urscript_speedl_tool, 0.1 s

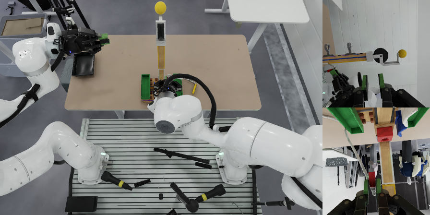R 29 794 511, 6 47 88, -100 -3 8, 12. L -232 590 574, 98 -2 19, -1 -100 -1, 20. Camera 1043, -1 91 41, 100 1 0

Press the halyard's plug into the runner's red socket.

speedl(in_tool([0.042, 0.041, 0.029, -0.58, -0.33, -0.31]), a=5) # right
rq_move(255) # right
speedl(in_tool([0.000, 0.000, 0.000, 0.00, 0.00, 0.00]), a=5) # left
rq_move(193) # left
